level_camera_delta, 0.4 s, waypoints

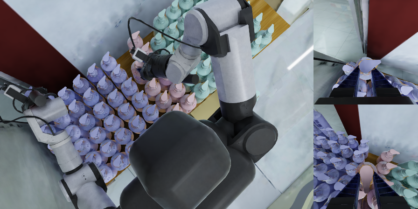R -76 936 336, -63 72 30, 42 -1 91, 35. L -531 929 195, -62 69 37, 50 -1 86, 33. Camera 1230, 0 99 17, 100 0 0

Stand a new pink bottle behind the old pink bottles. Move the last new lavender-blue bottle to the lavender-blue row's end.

R500565495499499500465 L510560485499512500467
